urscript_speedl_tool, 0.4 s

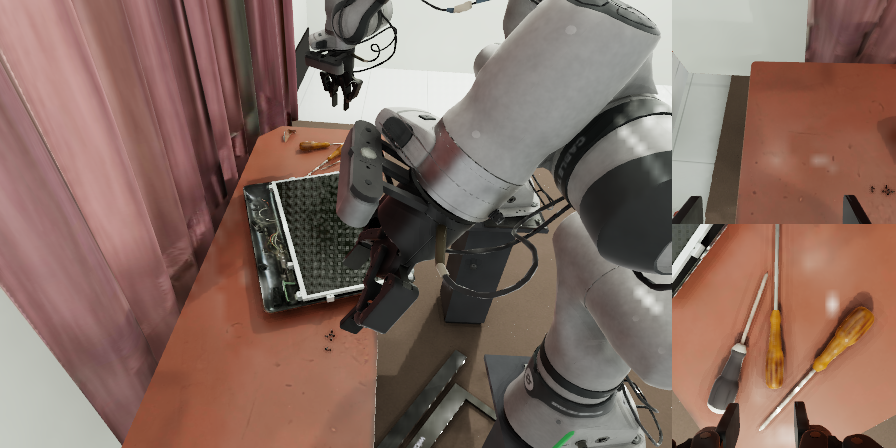R 16 634 1250, 0 100 -1, -80 0 60, 39. L 15 398 323, -50 87 0, 6 3 100, 89. Camera 811, 0 67 75, 100 0 0

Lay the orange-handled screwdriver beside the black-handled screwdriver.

halt
